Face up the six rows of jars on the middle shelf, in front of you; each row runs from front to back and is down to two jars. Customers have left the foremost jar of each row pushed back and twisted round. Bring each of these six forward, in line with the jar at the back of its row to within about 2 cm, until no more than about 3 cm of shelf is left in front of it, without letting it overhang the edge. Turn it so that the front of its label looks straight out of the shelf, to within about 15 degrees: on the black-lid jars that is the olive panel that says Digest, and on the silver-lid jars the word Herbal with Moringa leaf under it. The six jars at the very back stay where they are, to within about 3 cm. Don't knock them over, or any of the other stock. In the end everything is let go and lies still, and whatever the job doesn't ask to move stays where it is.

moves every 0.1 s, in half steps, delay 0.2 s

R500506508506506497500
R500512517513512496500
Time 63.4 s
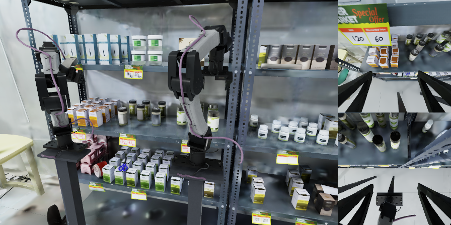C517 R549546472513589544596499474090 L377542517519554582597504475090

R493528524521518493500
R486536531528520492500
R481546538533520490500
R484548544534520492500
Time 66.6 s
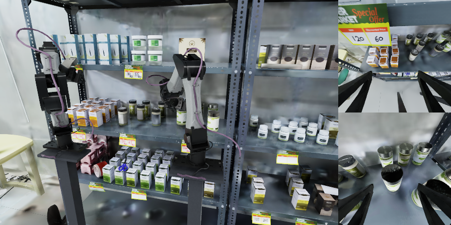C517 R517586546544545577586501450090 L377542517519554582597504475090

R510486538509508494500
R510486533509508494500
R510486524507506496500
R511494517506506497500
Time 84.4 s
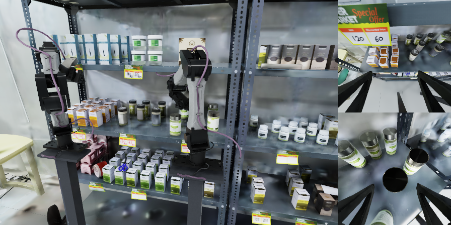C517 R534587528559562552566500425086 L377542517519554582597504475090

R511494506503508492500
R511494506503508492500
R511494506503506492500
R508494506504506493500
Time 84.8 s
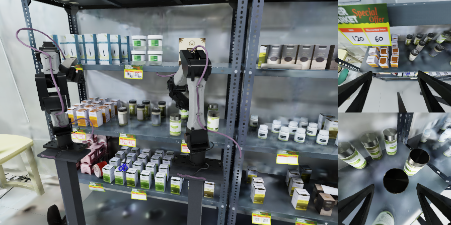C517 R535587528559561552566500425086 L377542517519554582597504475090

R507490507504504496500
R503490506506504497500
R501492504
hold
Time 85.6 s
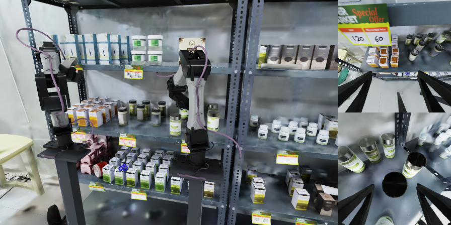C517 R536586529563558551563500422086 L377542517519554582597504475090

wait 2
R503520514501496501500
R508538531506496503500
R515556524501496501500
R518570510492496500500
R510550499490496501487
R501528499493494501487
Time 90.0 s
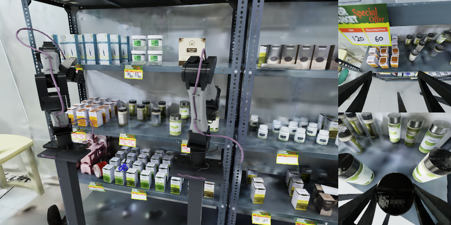C517 R540595512485560579599502517067 L377542517519554582597504475090

R497482494501496501500
R503448480
R507414470506498500500
R506418480507498499500
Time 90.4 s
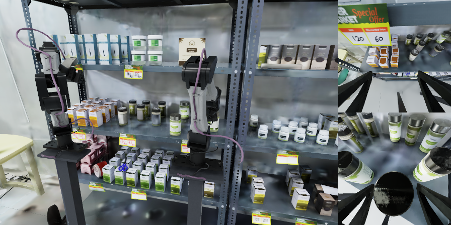C517 R541596510485561578598502518086 L377542517519554582597504475090

R500444494506496500500
R493484499
R494496500
R497488506
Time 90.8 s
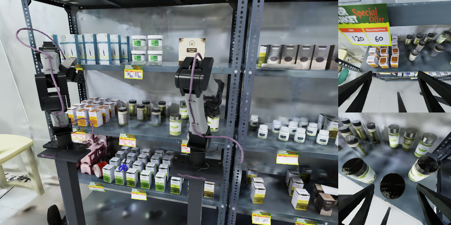C517 R542586507486558580599500517086 L377542517519554582597504475090

R500484508
R501482510
R501486507
R501492504
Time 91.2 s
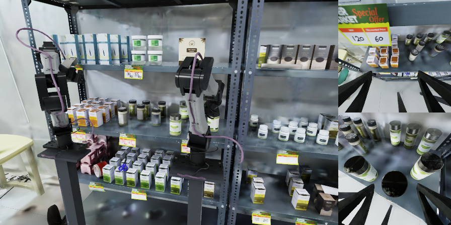C517 R541587507484560579598502518086 L377542517519554582597504475090

hold
hold
hold
R510498501499514499500
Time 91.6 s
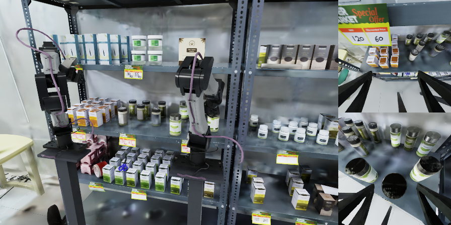C517 R541585507484559579598502519086 L377542517519554582597504475090

R517498503499528499500
R521498499499544499500
R524498496499554499500
R521504490499562499500
R524508487499568499500
R521508485500572500500
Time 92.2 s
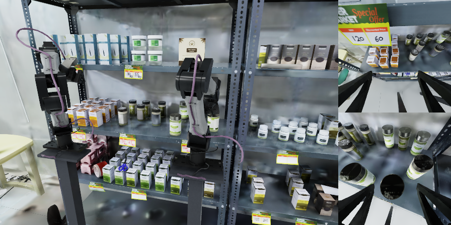C517 R543584508496559580600501503086 L377542517519554582597504475090

R524504482501574499500
R523502480501576499500
R524506476501578499500
R524506473500576500500
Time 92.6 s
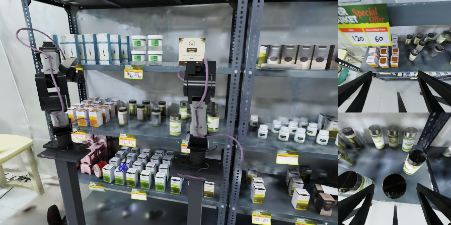C517 R541584507516561578598501478086 L377542517519554582597504475090

R526502475501576499500
R521494482501570496500
R516492485501566496500
R514492489503550494500
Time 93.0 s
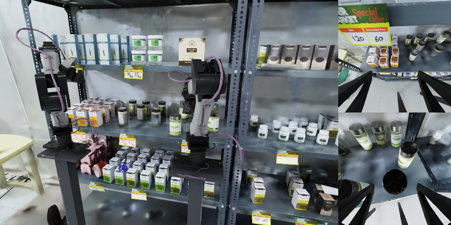C517 R539586505536563568588501452086 L377542517519554582597504475090

R513492490503538494500
R511492492501526493500
R507492496501518493500
R510496499503514492500
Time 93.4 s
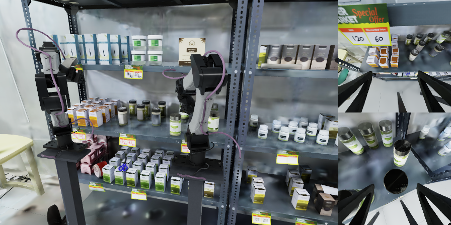C517 R538586506548565559578500437086 L377542517519554582597504475090

R513502499504512493500
R516506502504510493500
R514502500506508492500
R514498500507508493500
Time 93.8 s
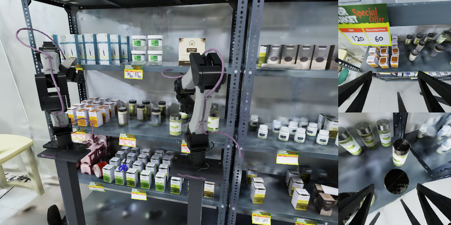C517 R538586506550565557575500434086 L377542517519554582597504475090

R513498496506508492500
R513500493503508492500
R514502492503508492500
R516502490503508492500
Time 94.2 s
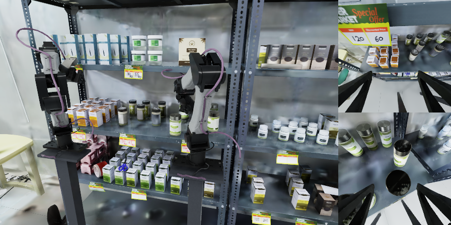C517 R538586508550564558575501434086 L377542517519554582597504475090

R514504492501508493500
R510502493501506496500
R506498497
hold
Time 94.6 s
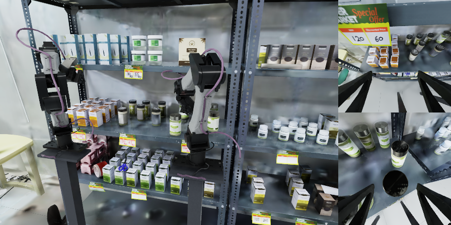C517 R539587507553563557574499432086 L377542517519554582597504475090

hold
hold
hold
R500516520504496501500
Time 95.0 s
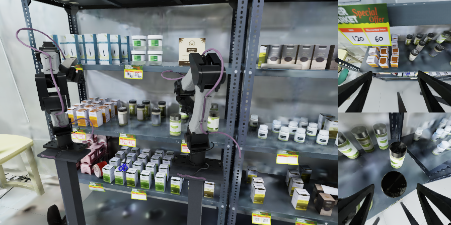C517 R540586506555562557572499431086 L377542517519554582597504475090

R501530538511494503500
R507550533504496501500
R511558520496496501500
R506534514497496503486
R498514513500494503486
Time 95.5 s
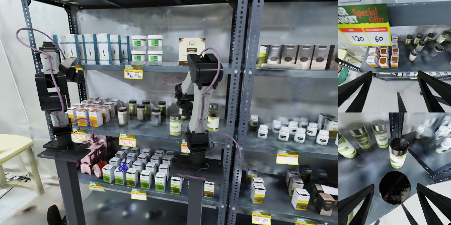C517 R541593508555561557572499431086 L377542517519554582597504475090

R493500513503494503492
R493502510500494503500
R494504506497494503500
R493506504497494503500
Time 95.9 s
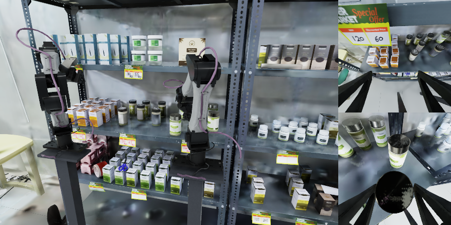C517 R542595509555561557572499430073 L377542517519554582597504475090

R494504503497496503478
R497504503499498501478
R499502501499498501487
R499502501499498501487
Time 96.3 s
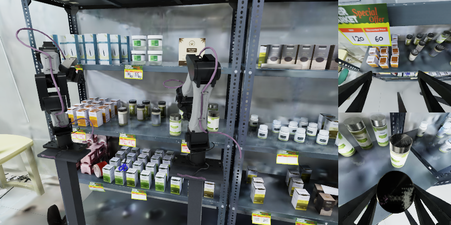C517 R542596510554562557573500432065 L377542517519554582597504475090

R499502501499498501487
R496482501497494500490
R493462504497490500490
R484454510497476500490
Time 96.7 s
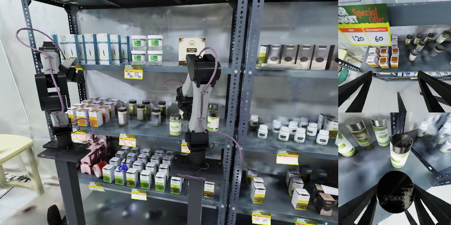C517 R542596510554562558573500432065 L377542517519554582597504475090

R480448517500466500490
R477448528507456499490
R473450535513450499490
R471458534516444499490
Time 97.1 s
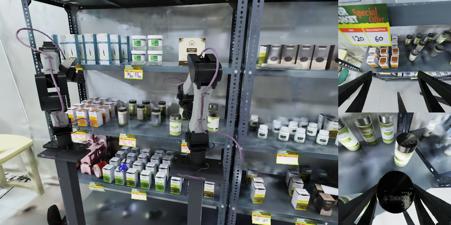C517 R540594510546566560581497441065 L377542517519554582597504475090

R471464531516442499490
R472468525516440499490
R469466525516436499490
R466460522518436499490
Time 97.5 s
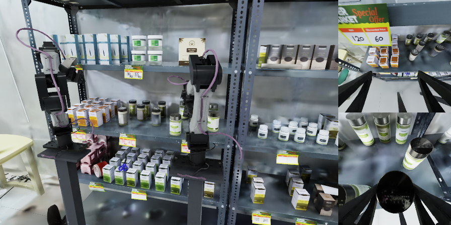C517 R537593512528567569593499463065 L377542517519554582597504475090

R466458520520436500490
R466458517520436500490
R465462512520436500490
R463464508518436499490
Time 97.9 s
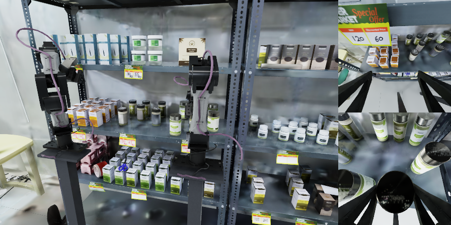C517 R535593513508568573599501489065 L377542517519554582597504475090

R463466505516436499490
R466470503513438499490
R470470501511440500490
R476464507514448500490
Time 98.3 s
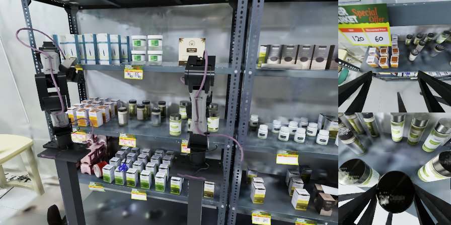C517 R533593512487566574599502515065 L377542517519554582597504475090

R482460510517454500490
R484470510514466500490
R487478510513474502490
R490488513513482502490
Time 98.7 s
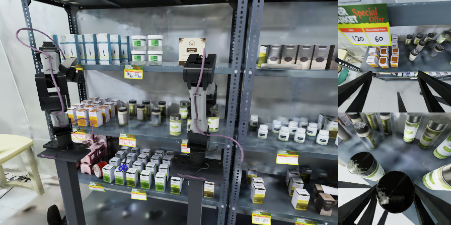C517 R532592511472565570593502536065 L377542517519554582597504475090

R494492517514486500490
R494500514511490500490
R493508510510492501490
R491504506508494503522
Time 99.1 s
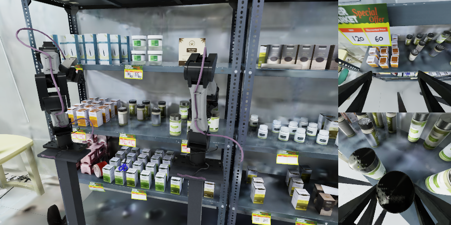C517 R531595511467565568591502542065 L377542517519554582597504475090

R490502501506496503522
R490496490501496504517
R492486483499496504500
R502452473501496504500
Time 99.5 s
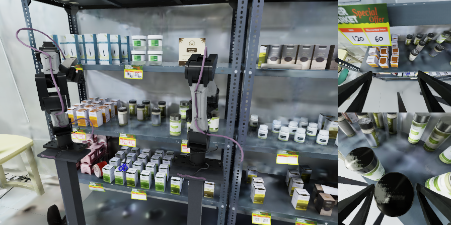C517 R531596513466563569590501543085 L377542517519554582597504475090

R510418465503498503500
R509422475506496503500
R497446486504494501500
R485486487497494506500
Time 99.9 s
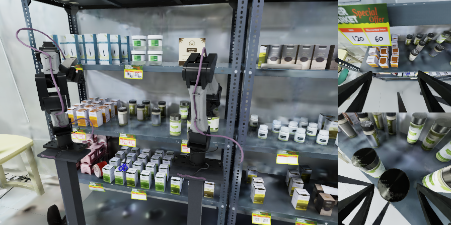C517 R534590510467563570591500542086 L377542517519554582597504475090

R483500486494496506500
R486494491497496506500
R489492494
R492490497
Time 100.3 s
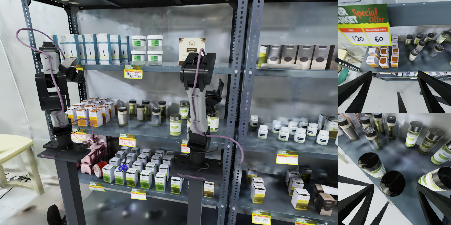C517 R534587508466563570590500543086 L377542517519554582597504475090

R494490500
R497488503
R501488504
R501492504
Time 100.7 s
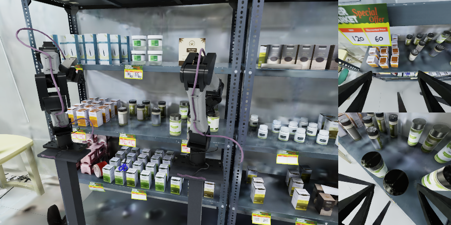C517 R533587507464563569590503544086 L377542517519554582597504475090

R501496501
hold
hold
hold
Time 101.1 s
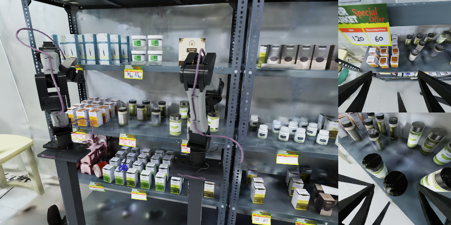C517 R533585508464562570590502544086 L377542517519554582597504475090

hold
R508498503503510500500
R514494506506522503500
R524490507508538503500
R534494506510550504500
R540496512508558503500
R545494517511562503500
R551492526511566503500
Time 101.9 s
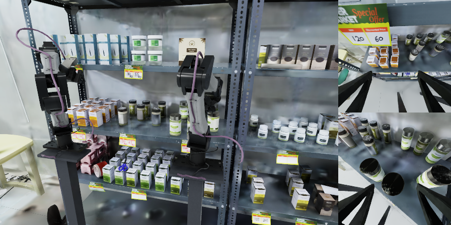C517 R535583508474558577595501531086 L377542517519554582597504475090

R556492526513568502500
R559492529514570500500
R561492527514572500500
R562490526516572499500
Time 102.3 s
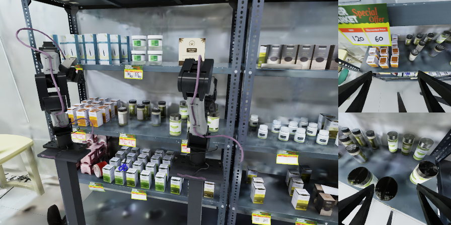C517 R539581511494554584600501506086 L377542517519554582597504475090

R565492523517574500500
R565500520516574499500
R565504515516576499500
R562506512514574497500
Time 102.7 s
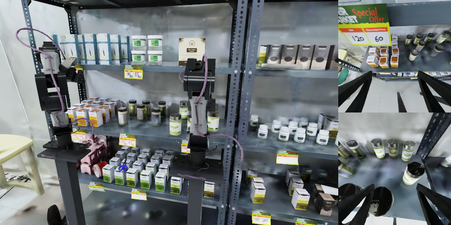C517 R544580515517550585598501479086 L377542517519554582597504475090

R561502508513574496500
R559492512516572496500
R556480520520572495500
R555482524516568493500
